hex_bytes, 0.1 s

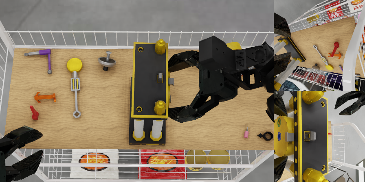R 48 868 326, -78 63 3, 4 1 100, 82. L -203 883 215, 55 67 50, 6 -63 77, 36. Camera 1025, 0 94 35, 100 0 0

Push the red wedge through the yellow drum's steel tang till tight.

8008008008008008009208307F282482385C8CB9DA
